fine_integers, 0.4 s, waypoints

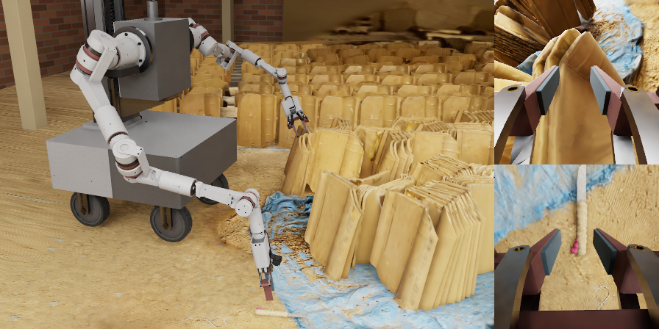R 617 -461 81, 18 4 -98, 22 -97 0, 41. L 466 491 305, 49 -62 -61, -87 -31 -39, 38. Camera 990 -1674 955, -32 88 -34, 94 34 0
61750,-46113,8071,-30912,-3484,-2881,4072,46600,49101,30546,20343,-17393,12900,3824

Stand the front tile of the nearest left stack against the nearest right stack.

61765,-46109,8080,-30908,-3496,-2884,4174,35605,47173,31537,19810,-17983,14416,3728
